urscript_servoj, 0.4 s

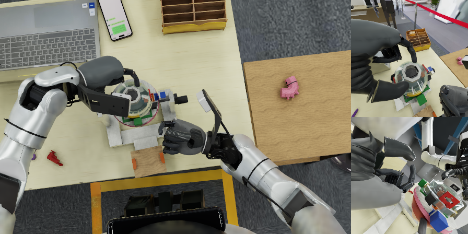R joints -18 -15 46 -65 -65 44 6, 310 -37 238, -16 71 68, 39 68 -62, 16, tips 65 98 110, 64 116 140, 46 91 76, 21 106 83, 1 113 79. L joints -45 8 -38 -70 -37 -42 -20, 409 40 266, -35 -45 -82, -78 62 -1, 46, tips 60 -100 109, 59 -149 127, 32 -104 59, 13 -114 66, -8 -116 61. Camera 140 -43 1233, 20 -2 -98, -12 -99 0
servoj([-0.3213, -0.2537, 0.8008, -1.1391, -1.1338, 0.7652, 0.1068]) # right
rq_move(215) # right
set_thumb([0.065, 0.098, 0.110]) # right
set_index([0.064, 0.116, 0.140]) # right
set_middle([0.046, 0.091, 0.076]) # right
set_ring([0.021, 0.106, 0.083]) # right
set_little([0.001, 0.113, 0.079]) # right
servoj([-0.7882, 0.1450, -0.6674, -1.2135, -0.6420, -0.7373, -0.3404]) # left
rq_move(144) # left
set_thumb([0.060, -0.100, 0.109]) # left
set_index([0.059, -0.149, 0.127]) # left
set_middle([0.032, -0.104, 0.059]) # left
set_ring([0.013, -0.114, 0.066]) # left
set_little([-0.008, -0.116, 0.061]) # left

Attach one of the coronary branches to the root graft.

rq_move(207) # right
set_thumb([0.065, 0.099, 0.109]) # right
set_index([0.063, 0.115, 0.140]) # right
servoj([-0.8177, 0.1609, -0.6210, -1.2849, -0.5967, -0.8199, -0.2956]) # left
rq_move(140) # left
